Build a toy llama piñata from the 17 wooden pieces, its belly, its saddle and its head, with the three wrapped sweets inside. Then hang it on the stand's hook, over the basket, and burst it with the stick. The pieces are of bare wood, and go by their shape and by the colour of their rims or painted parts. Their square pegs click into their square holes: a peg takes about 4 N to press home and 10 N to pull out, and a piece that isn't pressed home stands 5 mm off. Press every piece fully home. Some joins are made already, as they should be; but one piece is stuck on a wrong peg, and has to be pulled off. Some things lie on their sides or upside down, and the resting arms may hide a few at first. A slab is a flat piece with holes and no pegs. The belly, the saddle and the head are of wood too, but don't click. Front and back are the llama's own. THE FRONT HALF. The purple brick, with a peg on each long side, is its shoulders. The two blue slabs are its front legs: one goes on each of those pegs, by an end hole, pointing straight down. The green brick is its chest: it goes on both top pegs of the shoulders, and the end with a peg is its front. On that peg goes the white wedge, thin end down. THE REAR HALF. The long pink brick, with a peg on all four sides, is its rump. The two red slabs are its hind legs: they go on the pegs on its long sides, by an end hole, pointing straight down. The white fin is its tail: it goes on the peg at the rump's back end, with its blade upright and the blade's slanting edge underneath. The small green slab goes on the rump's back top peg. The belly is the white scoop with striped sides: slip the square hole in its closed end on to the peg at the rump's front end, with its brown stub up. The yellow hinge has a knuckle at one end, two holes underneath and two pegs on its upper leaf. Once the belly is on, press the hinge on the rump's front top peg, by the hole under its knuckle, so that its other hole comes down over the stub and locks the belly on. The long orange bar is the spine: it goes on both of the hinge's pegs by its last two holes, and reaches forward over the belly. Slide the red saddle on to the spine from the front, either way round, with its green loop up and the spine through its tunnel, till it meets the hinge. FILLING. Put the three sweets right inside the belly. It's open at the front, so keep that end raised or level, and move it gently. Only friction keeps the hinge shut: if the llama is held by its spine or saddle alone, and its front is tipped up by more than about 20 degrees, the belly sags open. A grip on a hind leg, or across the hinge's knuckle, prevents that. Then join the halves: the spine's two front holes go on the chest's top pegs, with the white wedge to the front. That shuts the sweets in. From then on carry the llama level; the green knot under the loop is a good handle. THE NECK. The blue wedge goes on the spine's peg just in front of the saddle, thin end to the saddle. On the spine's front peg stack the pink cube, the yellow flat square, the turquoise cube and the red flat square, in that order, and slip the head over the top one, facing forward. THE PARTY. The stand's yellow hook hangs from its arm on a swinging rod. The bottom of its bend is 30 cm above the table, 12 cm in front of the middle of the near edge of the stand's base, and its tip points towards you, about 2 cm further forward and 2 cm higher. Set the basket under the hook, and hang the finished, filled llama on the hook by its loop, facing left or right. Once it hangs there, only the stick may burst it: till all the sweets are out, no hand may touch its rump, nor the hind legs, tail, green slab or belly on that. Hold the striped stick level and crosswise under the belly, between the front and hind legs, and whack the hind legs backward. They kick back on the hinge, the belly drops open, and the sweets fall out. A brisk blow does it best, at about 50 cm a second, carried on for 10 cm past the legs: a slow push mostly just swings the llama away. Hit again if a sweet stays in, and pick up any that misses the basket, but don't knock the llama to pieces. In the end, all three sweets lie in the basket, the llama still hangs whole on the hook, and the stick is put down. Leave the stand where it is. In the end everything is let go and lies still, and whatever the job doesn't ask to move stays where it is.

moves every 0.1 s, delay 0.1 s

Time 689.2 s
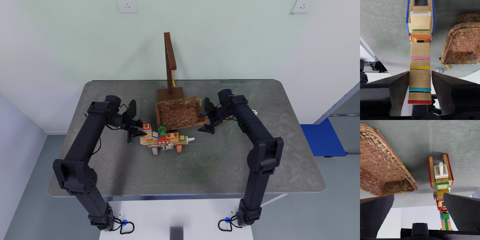C556 R522694373431572505486494401078 L460684358572569505492501600031

hold
hold
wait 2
L499505499
L498509499498499501490
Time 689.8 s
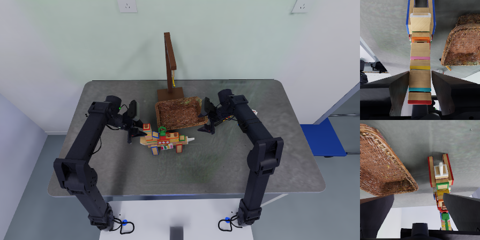C556 R522694373431572505486494401078 L460685358572569505492502600031

L497512499497499503490
L496515498497499504490
L496514498497500504490
L496513499498500504490
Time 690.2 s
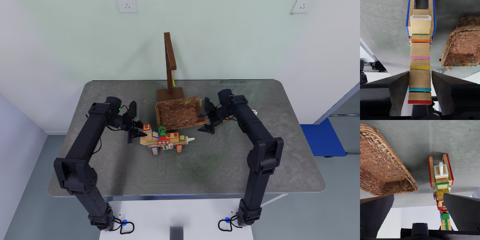C556 R522694373431572505486494401078 L460686358573568505491502600031

L495513498497499505490
L495513499497499505490
L495513499497499505490
L498506499499500502490
L501499500500500500490
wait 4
L500500499500500500516
L500500499500500500516
L500500500500500500513
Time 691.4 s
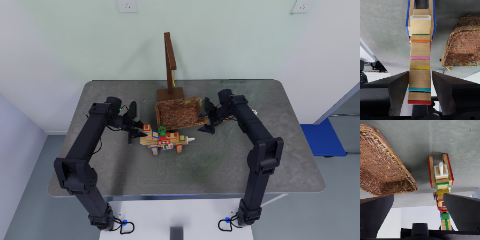C556 R522694373431572505486494401078 L460686357573568504492503600038

L497501501
L497501501
L497501501
L497501501
R505502509501505499482 L491496501
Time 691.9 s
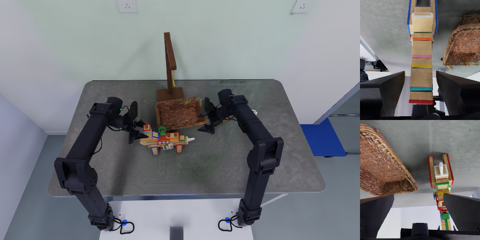C556 R522694373431572505486494401078 L461686357573568504492503600046

R511504517502509497482 L485490501
R518508527504514494490 L480484499
R523511532504517493500 L479482497
R516509524503513495500 L485488497
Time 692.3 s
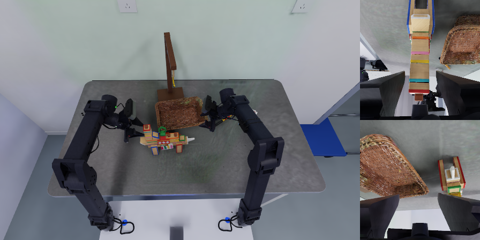C556 R526696379435574515474498403061 L456682358573568505491503600046

R516512522503513496500 L492496498
R520517525504516496500 L497500499
R518513523504514497500 L497500500
R521511524505515497500 L498500501
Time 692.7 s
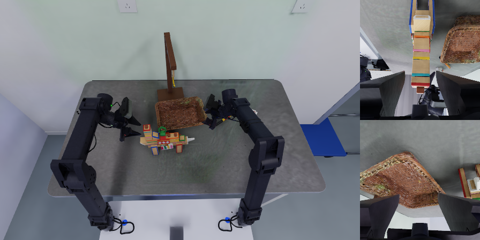C556 R532701387443577529458503409061 L454680357573568504492503600046

R523513526505517497500 L498500501
R519511520504514497500 L498500501
R521510521505515498500 L498500500
R525514523506518498500 L498500500
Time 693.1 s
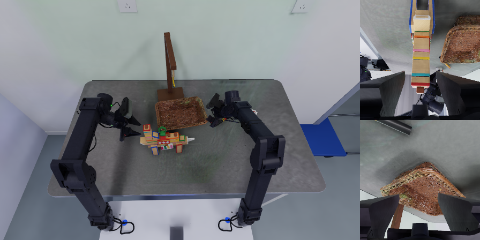C556 R539706394452577542443509418061 L454680357573568504492503600046

R519509518505514498500 L498500501
R522507518506515499500 L498500501
R526509520507517499500 L498500500
R533511521508521499500 L498500500
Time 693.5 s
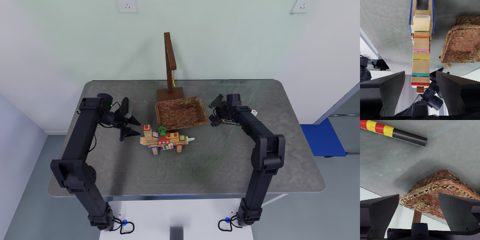C556 R546711400462575554430514430061 L454679357573568504492503600046

R535509521509522500500 L498500500
R534508517509522501500 L498500500
R534506516510522502500 L498500500
R534504513510522502500
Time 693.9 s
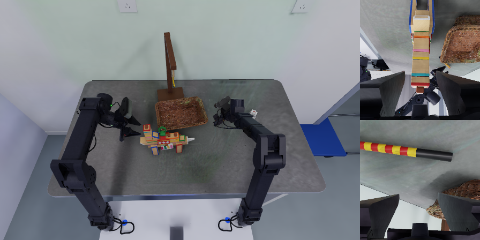C556 R557716405477570568414519452061 L453679357573568504492503600046

R534502511511522502500
R534501508511521502500
R535500506512521503500
R535499503513521503500
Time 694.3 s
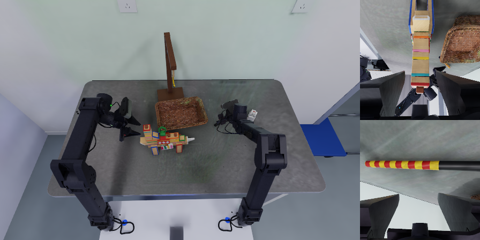C556 R569719407494561579405521477061 L453679357573568504492503600046

R535498501513521504500
R534497499513521504500
R534497496513521505500
R533498493514520505500
